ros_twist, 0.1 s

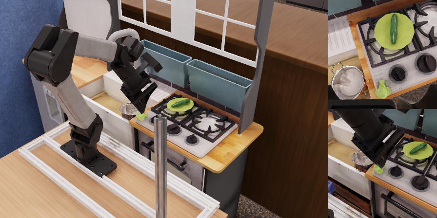R 242 22 54, 47 -15 -87, -33 -94 -1, 56. Camera -456 -717 762, 61 54 -58, 66 -75 0

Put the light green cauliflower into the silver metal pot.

twist: {linear: {x: 0.016, y: -0.018, z: -0.068}, angular: {x: 0.01, y: 0.01, z: 0.04}}
gripper: {position: 0.056}
